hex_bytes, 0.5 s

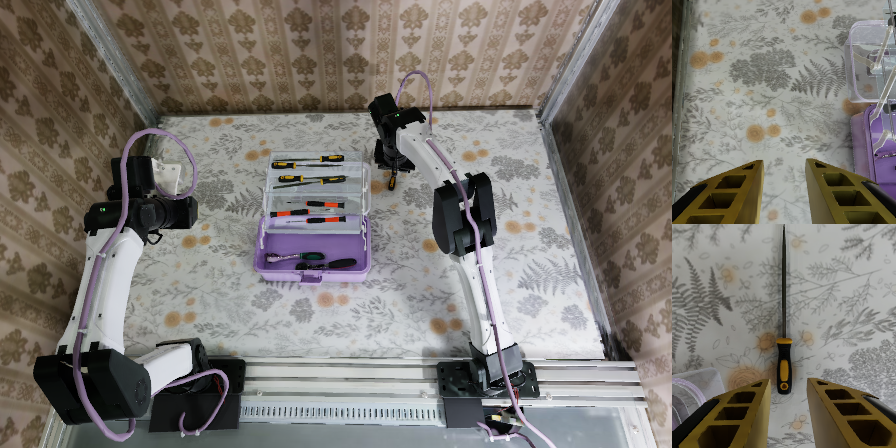R 111 882 655, 9 95 31, 98 -2 -22, 24. L -357 744 457, 1 82 57, 100 1 -4, 25. Camera 954, -4 87 49, 100 5 0

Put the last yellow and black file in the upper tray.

7F280780E800800800BBB800800800800800800B95
